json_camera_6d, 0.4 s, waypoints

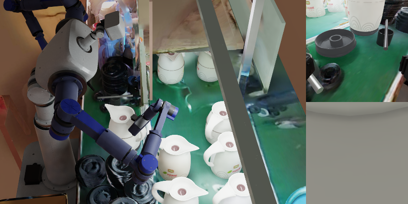R -83 131 2110, -37 43 82, 59 -58 57, 45. L -363 -49 2362, 69 68 -24, -69 52 -50, 81. Camera 1774, 0 -70 -71
{"right": {"position": [-0.083, 0.131, 2.110], "rotation": [-0.717, -0.697, 0.036, 0.589, -0.577, 0.566], "gripper": 0.045}, "left": {"position": [-0.363, -0.049, 2.362], "rotation": [0.220, -0.514, -0.829, -0.690, 0.519, -0.505], "gripper": 0.081}}

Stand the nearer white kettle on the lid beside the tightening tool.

{"right": {"position": [-0.080, 0.136, 2.111], "rotation": [-0.708, -0.707, 0.009, 0.584, -0.578, 0.570], "gripper": 0.000}, "left": {"position": [-0.363, -0.049, 2.362], "rotation": [0.220, -0.514, -0.829, -0.690, 0.519, -0.504], "gripper": 0.082}}
